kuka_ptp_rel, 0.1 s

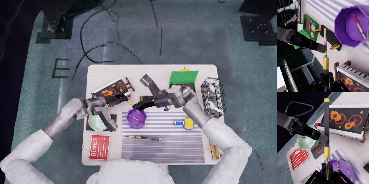R joints 44 39 -64 -85 65 47 27, 414 -11 149, 2 76 -65, 69 -48 -54, 5. L joints -34 46 57 -95 43 -24 -26, 451 40 164, 35 -72 -60, -24 55 -80, 11. Camera 74 -17 1281, 35 -1 -94, -1 -100 1

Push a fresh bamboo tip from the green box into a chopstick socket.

R: PTP_REL {A1 -0.08, A2 0.06, A3 0.02, A4 -0.09, A5 0.02, A6 -0.04, A7 -0.05}
R: GRIP(0.0)
L: PTP_REL {A1 0.03, A2 -0.07, A3 0.03, A4 -0.08, A5 -0.08, A6 -0.13, A7 0.05}
L: GRIP(0.0)
